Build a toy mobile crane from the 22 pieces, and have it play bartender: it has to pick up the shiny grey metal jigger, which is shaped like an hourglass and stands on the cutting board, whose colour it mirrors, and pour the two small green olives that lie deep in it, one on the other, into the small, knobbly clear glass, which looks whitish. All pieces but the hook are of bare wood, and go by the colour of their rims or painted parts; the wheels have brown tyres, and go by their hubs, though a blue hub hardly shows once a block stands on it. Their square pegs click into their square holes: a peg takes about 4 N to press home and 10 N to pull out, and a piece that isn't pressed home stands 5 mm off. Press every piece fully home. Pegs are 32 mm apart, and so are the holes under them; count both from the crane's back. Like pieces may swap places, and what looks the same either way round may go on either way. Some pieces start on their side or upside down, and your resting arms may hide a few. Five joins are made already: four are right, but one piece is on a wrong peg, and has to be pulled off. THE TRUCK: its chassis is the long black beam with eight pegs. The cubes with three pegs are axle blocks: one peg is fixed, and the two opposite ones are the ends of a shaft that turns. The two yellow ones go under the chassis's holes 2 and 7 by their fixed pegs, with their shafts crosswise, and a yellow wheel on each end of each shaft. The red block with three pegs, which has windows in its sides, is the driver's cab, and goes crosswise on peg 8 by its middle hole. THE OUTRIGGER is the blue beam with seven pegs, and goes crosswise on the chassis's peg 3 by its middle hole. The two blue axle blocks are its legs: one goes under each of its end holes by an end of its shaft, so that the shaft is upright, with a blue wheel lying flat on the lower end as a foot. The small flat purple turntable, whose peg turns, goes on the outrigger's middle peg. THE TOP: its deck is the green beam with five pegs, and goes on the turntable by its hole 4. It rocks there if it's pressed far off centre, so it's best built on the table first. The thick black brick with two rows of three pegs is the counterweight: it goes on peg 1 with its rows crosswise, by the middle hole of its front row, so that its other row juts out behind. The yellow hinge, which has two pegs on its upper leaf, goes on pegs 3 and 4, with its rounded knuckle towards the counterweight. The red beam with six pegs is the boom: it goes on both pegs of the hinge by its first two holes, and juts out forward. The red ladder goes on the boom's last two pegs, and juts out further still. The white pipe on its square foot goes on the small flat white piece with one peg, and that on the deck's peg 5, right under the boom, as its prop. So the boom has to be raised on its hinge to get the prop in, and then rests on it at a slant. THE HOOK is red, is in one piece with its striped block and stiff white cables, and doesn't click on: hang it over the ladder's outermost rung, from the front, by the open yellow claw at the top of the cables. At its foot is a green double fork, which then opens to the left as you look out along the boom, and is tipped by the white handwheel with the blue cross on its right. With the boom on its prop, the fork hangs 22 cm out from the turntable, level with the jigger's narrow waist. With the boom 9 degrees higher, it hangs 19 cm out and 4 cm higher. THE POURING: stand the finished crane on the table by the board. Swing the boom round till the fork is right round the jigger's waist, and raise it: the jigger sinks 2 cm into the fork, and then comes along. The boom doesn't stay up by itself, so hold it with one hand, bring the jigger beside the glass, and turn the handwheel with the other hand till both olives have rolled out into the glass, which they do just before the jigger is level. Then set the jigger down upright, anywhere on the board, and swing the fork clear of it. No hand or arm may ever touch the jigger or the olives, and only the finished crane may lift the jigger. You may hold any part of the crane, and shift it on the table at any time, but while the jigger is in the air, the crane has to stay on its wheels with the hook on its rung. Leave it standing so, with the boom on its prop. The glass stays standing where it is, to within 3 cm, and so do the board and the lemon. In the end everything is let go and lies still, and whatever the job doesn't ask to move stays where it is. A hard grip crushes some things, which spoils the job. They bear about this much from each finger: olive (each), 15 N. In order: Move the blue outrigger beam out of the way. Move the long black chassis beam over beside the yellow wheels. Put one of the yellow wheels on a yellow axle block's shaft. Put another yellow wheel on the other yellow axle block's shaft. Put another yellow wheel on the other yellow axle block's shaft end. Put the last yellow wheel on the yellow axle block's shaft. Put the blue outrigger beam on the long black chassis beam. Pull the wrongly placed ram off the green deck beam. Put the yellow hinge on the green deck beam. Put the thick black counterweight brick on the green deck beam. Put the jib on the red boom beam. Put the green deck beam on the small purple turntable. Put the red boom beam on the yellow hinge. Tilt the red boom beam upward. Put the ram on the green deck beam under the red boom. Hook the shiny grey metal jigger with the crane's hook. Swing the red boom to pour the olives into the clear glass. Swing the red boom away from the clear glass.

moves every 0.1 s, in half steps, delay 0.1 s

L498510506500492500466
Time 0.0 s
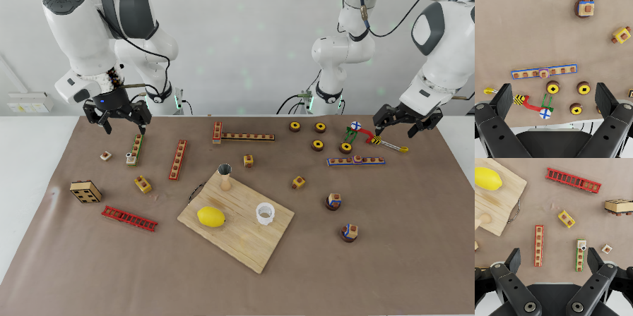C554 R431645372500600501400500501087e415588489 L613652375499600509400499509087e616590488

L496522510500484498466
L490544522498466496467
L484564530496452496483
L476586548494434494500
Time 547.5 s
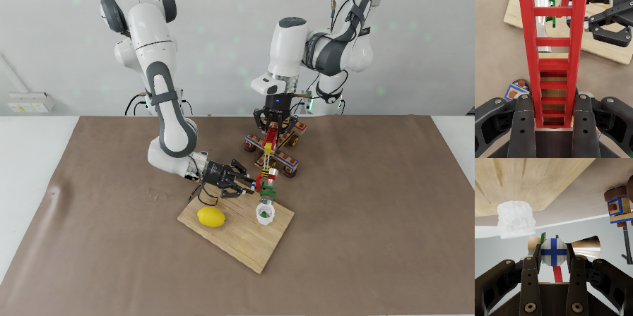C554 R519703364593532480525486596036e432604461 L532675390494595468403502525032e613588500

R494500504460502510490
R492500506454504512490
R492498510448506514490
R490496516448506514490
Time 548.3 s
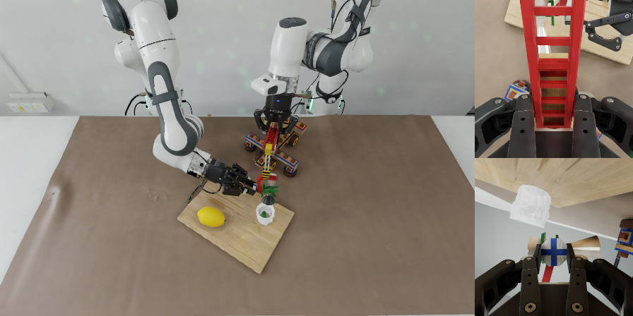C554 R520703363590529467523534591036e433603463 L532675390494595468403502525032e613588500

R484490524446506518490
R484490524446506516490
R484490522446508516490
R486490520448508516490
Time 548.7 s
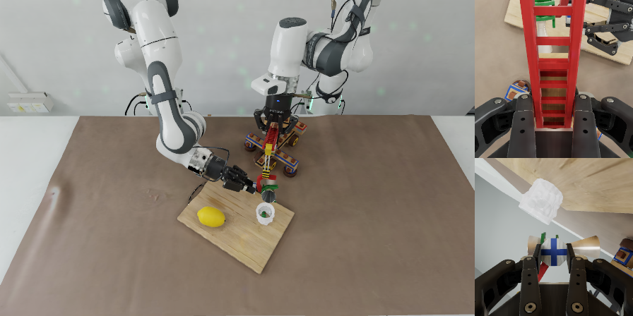C554 R520703363588525459520558579036e433602465 L532675390494595468403502525032e613588500

R486490520448506516490
R486490520448506516490
R486488518446506516490
R486488516446506516490
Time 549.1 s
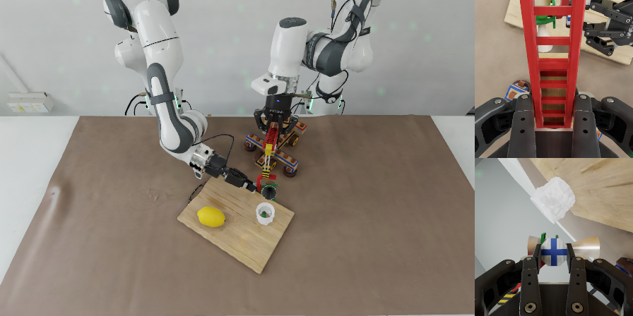C554 R520703364586519453516578561036e434602465 L532675390494595468403502525032e613588500

R486488516446506516490
R488488514446506516490
R488490512446506516490
R490492510446506516490
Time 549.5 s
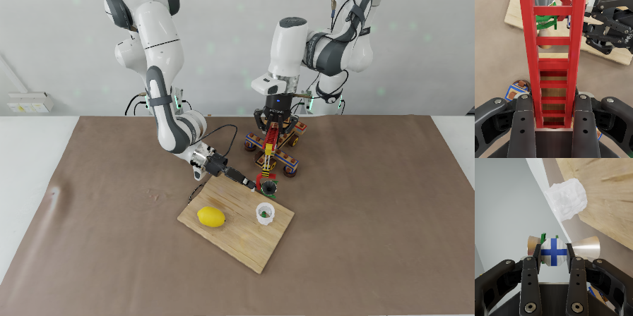C554 R519703365585512449510592538036e434602465 L532675390494594468403502525032e613588500

R490494506450506514490
R492496504456508512490 L500504502
R492496500464508510490 L500504502
R492496500472508508490 L500504502
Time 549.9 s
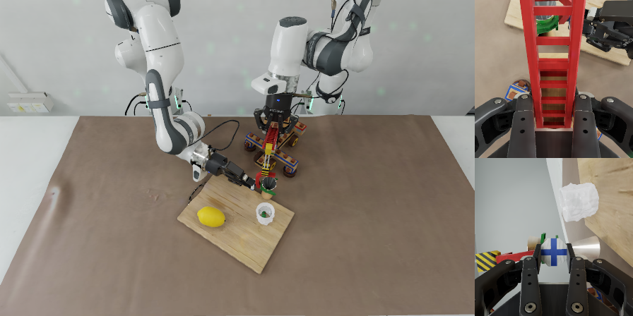C554 R519702366585505447505598517036e435603465 L532675390493594468403502525032e613588500

R492496500480508506490 L500504502
R494496500486508504490 L500504502
R494496500490508504490 L500504502
R494496500492508502490 L500504502
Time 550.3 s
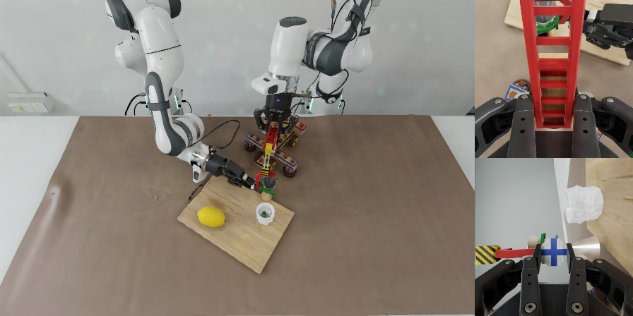C554 R519702365585503447504599512036e435603464 L532675390493594468403502525032e613588500

R494496500494508502490 L500504502
R494496502496506502490 L500504502
R494496502 L500504502
R494496502 L500504502
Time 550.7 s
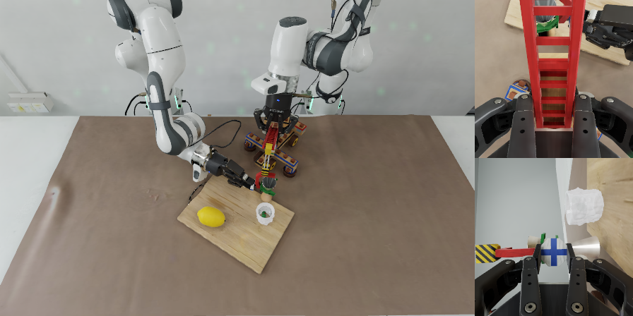C554 R519702365583502445503600509036e436603465 L532675390494594468403502525032e613588500

R496494502
R496494502
R498492502
R498492502
R498492502500502500520
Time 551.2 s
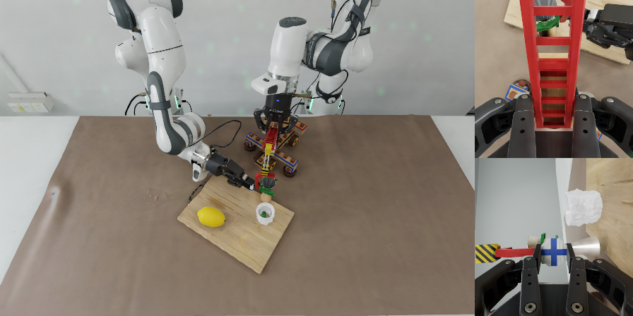C554 R518703365583503445503600509036e436603465 L532675390494595468403502525032e613588500

R498494500500502500520
R498494500500500500520
R500492498500500498515
R500488496
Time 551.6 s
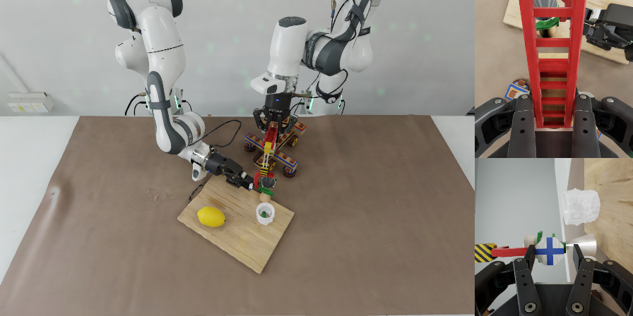C554 R518703366583503444502600509056e436603465 L532675391493594468403502525032e613588500

R502488496 L502504500
R500490496 L502504500
R500494496 L502504500
L502504500
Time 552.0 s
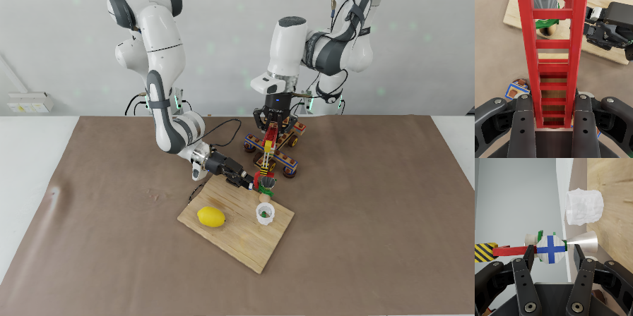C554 R518702366583502444503600508056e436602466 L532675390493594468403502525032e613588500

L502504500
L502504500
L502504500
R486502506 L502504500
R474502516 L502504500
R446504538 L502504500
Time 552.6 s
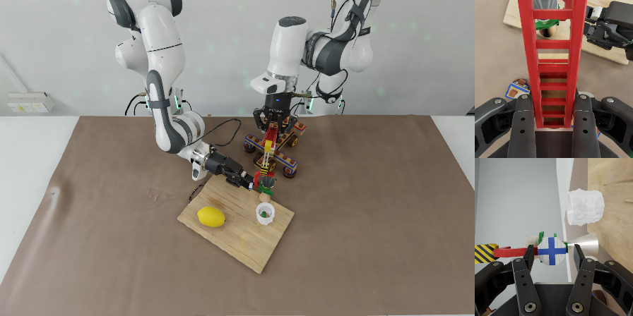C554 R517702366583503444503600509056e435602466 L532675390493594468403502525032e613588500

R422500557 L502504500
R394486559492496520500 L502504500
R378474557486492542500
R382456537478486566500
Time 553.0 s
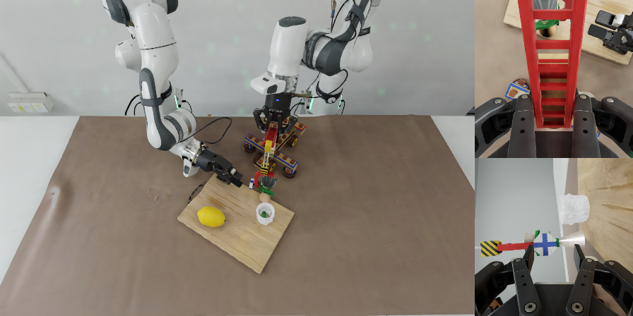C554 R504705371582508443496600508056e430598471 L532675390493594468403502525032e613588500

R394444519473482578500
R408440507471476584500
R416446499469472586500
R420456489471466586500
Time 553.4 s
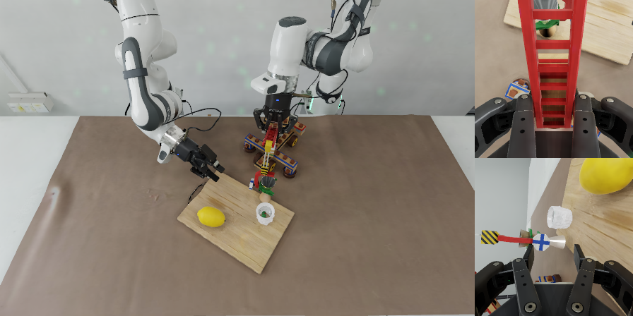C554 R488697373578536448456590495056e422591484 L532675390493594468403502525032e613588500

R422464481473462584500
R424468475479458582500
R428470473483458576500
R448478478488468556500
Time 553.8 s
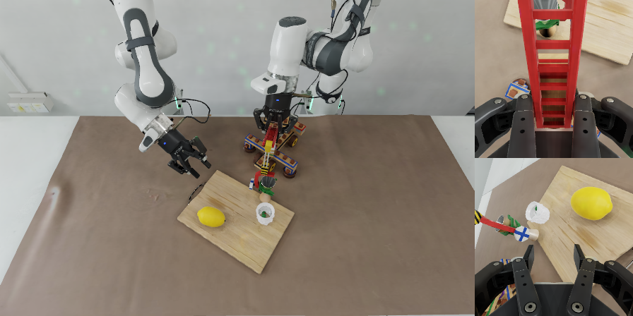C554 R476691371566562458426561473056e417588492 L532675390493594468403502525032e613588500

R444478480490466552500
R456488486494474538500
R444482484494468546500
R434476484496456556500
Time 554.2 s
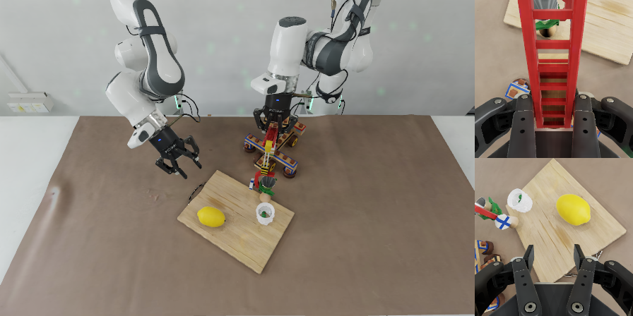C554 R468688368555575464418540459056e416587494 L532675390493594468403502525032e613588500

R424468481500446564500
R416462479504440564500
R410462475508436564500
R410466473512436562500
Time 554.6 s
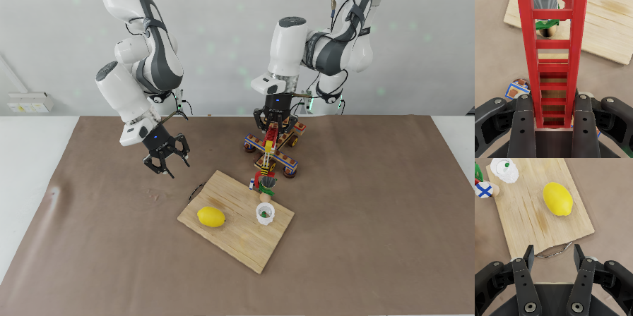C554 R458682367537590477426514435056e415587493 L532675391494595468403502525032e613588500

R412474469514436560500
R420486463516440554500
R426496459516444550500
R434504458516452542500
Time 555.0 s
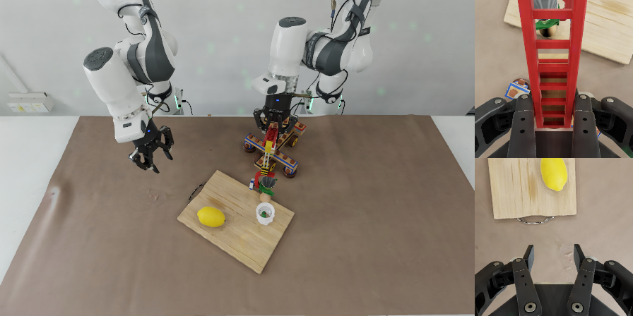C554 R447675366518598491447502415056e415588490 L532675391494595468403502525032e613588500

R440506460516458538500
R450508466514468530500
R456506470512474524500
R466508476510484518500
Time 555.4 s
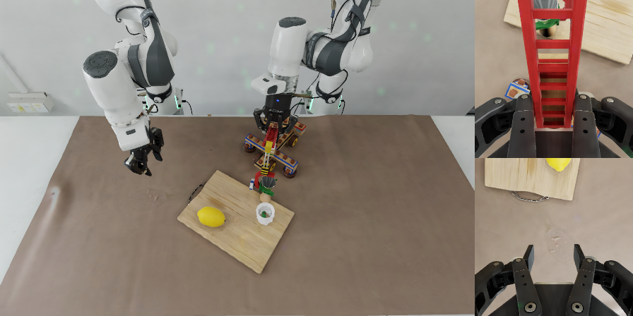C554 R442674363507600498462501408056e417590484 L532675391494595468403502525032e613588500

R470510480506490516500
R474512484504492514500
R476512486504494512500
R478512488504494510500
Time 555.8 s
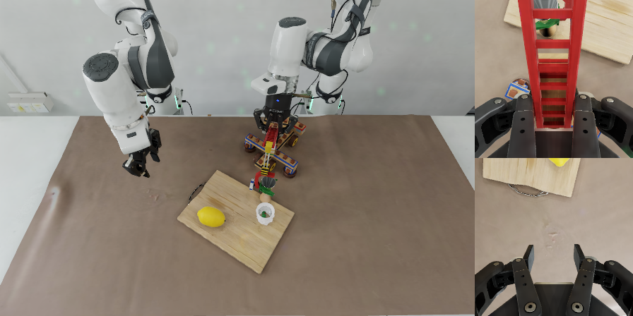C554 R441674363504600500464501407056e418591481 L532675391494595468403502525032e613588500

R478512488504494510500
R482512486504496508500
R486510488502498506500
R492506492
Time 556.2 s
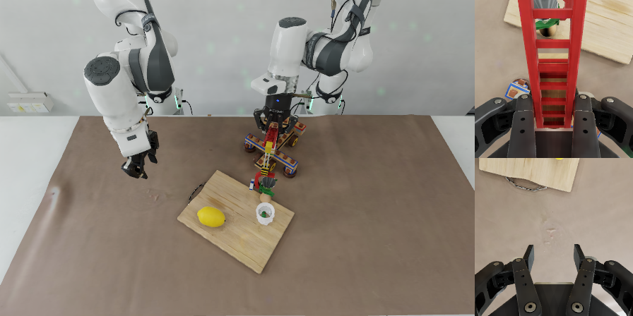C554 R439675361501600501466501406056e419592480 L532675391494595468403502525032e613588500

R498500496
R500496502
R500494504
R500496504
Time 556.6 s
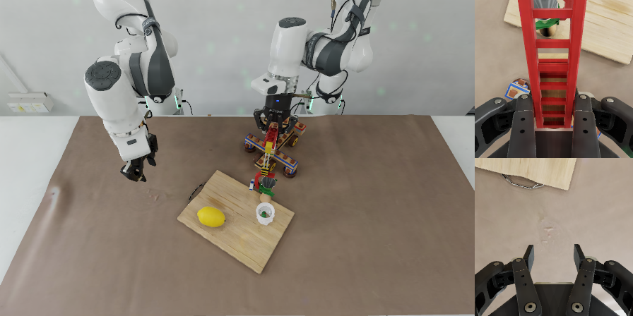C554 R439675360500600501466501406056e419592478 L532675391494595468403502525032e613588500

R500498506
R500498506
R500498506
R500498506
R500498506
R500498506
R500498506
R500498506
R500500506
R500502506
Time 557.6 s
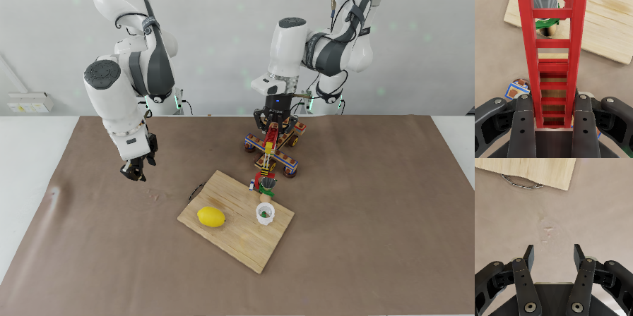C554 R439675360500600501466501406056e419592478 L532675391494595468403502525032e613588500

R500502504
hold
hold
hold
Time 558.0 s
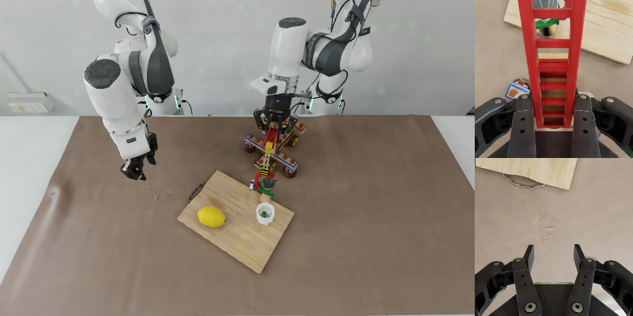C554 R438675361500600501466501406056e419592479 L532675391494595468403502525032e612588500

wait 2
L498500500500504500490
L496502504500506498490
L490502504500514498490
L488502506500518500490
L486502506500524500490
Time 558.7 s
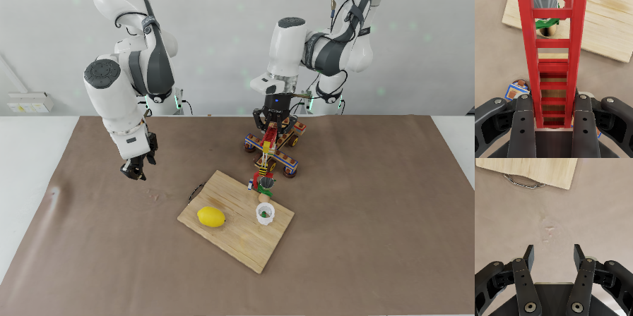C554 R438675361500600501466501406056e419592479 L531675391493594468405503530032e612588500

L486502506502526500490
L486502508502526502490
L486502508502528502490
L486502508500528502490
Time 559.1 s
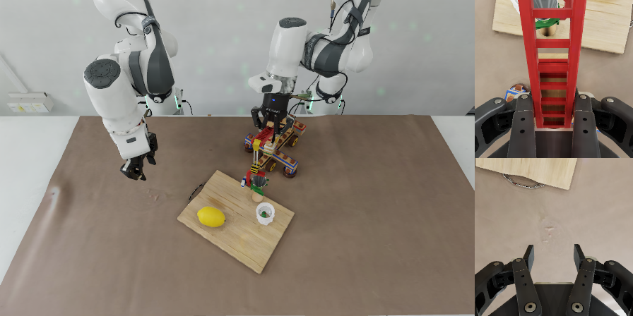C554 R438675361500600501466501406056e419592479 L528676392489595470409503542032e612588499

L486502510500528500490
L486502510500528500490
L486502510502528500490
L488502510502528502490
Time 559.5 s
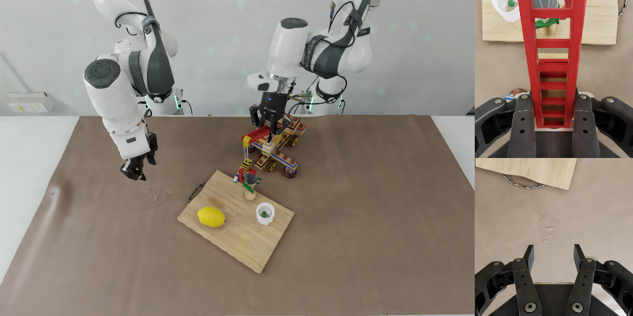C554 R438675361500600501466501406056e419592479 L526676393485595472417503555032e612588499

L488502510502528502490
L488502510502526500490
L486502510502526500490
L488504508502522498490
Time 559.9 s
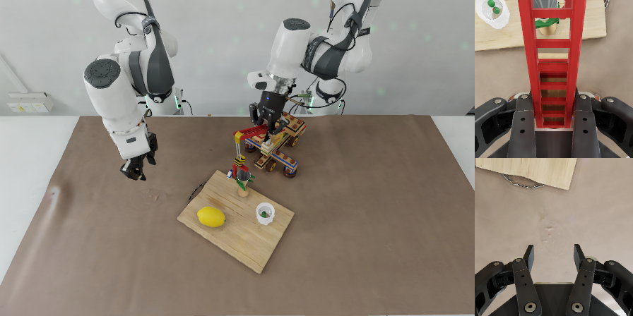C554 R438675361500600501466501406056e419592479 L524676395481595475425503566032e612588499

L488506504504518498490
L492508500506512496490
L494510498508506494490
L496510498506504494490
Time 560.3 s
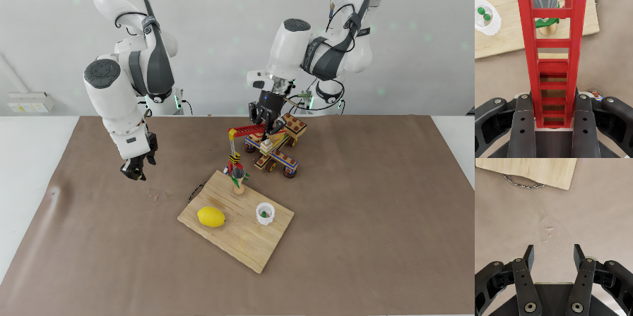C554 R438675361500600501466501406056e419592479 L522676395480595477430503571032e611588498

L498508498506502496490
L500506498
L502504500
L502504502
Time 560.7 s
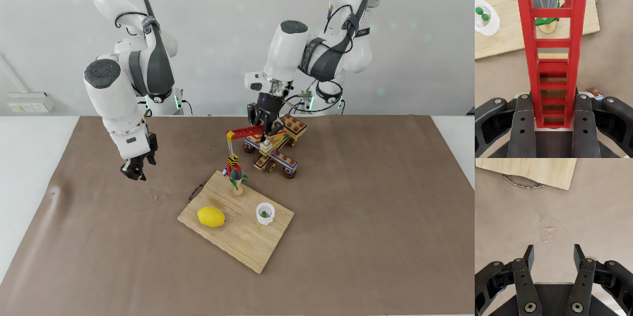C554 R438675361500600501466501406056e419592479 L522677395481596478430503571032e610588497

L502504502
L502504502
hold
hold
